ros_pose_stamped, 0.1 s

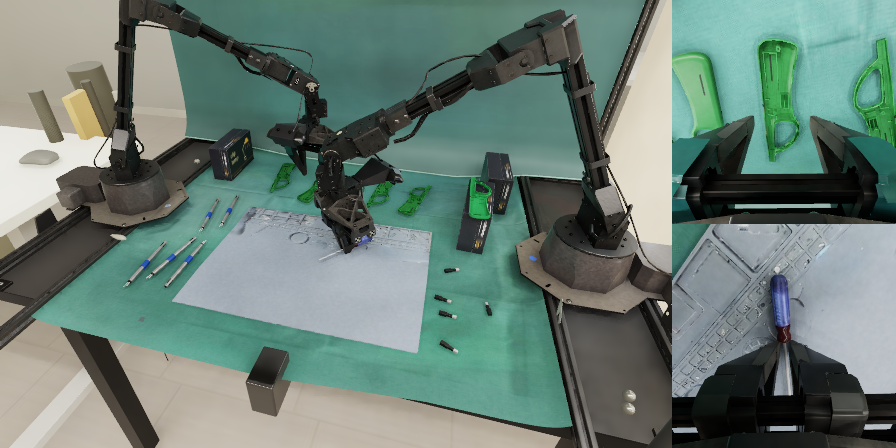R -28 -40 16, 8 -9 -99, -70 -71 1, 6. L 187 98 54, 0 0 -100, 23 97 0, 50. Camera -630 -188 493, 79 22 -57, 27 -96 -1
right_pose: {position: {x: -0.0280, y: -0.0399, z: 0.0164}, orientation: {x: 0.923, y: -0.379, z: 0.057, w: 0.027}}
right_gripper: {position: 0.0063}
left_pose: {position: {x: 0.1875, y: 0.0977, z: 0.0536}, orientation: {x: 0.116, y: 0.993, z: 0.000, w: 0.001}}
left_gripper: {position: 0.0504}

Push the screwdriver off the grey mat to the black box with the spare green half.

right_pose: {position: {x: 0.0001, y: -0.0645, z: 0.0164}, orientation: {x: 0.898, y: -0.434, z: 0.056, w: 0.030}}
right_gripper: {position: 0.0060}
left_pose: {position: {x: 0.1873, y: 0.0975, z: 0.0536}, orientation: {x: 0.116, y: 0.993, z: -0.001, w: 0.001}}
left_gripper: {position: 0.0506}
